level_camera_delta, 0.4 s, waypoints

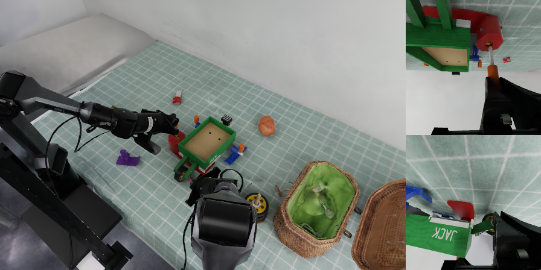R -30 788 415, -39 77 50, -64 17 -75, 9. L -107 673 591, 48 64 60, -79 0 62, 20. Camera 826, 0 79 62, 100 1 0

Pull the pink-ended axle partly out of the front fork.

R500500500500500500491 L501505499500501500488
